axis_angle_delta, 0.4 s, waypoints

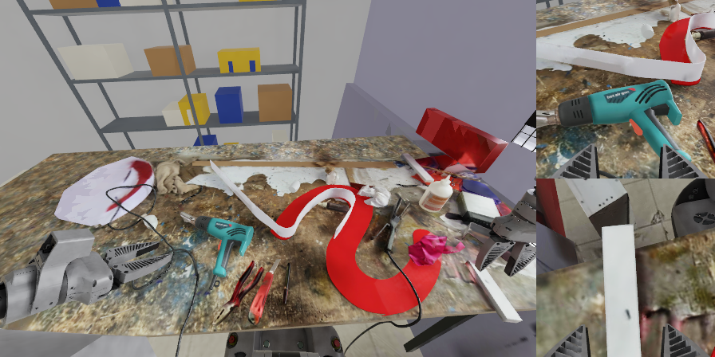R 198 -585 67, -18 3 -98, 18 98 -1, 59. L 162 326 182, 68 -46 -58, -56 -83 0, 50. Base. Camera -103 25 628, 78 5 -62, 4 -100 -3

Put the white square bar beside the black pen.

right position: -0.1 -0.3 -0.1; rotation: 0.15 0.42 0.90 2.9; gripper: 5.9
left position: 0.0 0.0 0.0; rotation: -0.09 0.97 -0.20 0.1; gripper: 5.1
base: 0.0 0.0 0.0
